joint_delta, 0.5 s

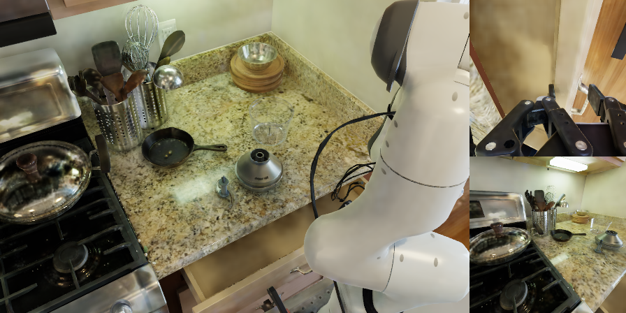R joints -42 10 -12 -165 67 140 143, 206 -147 -54, 34 46 -82, -92 -3 -39, 45. Camera -168 362 859, 61 -32 -72, -47 -88 0

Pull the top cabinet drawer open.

R503484492473477538515499
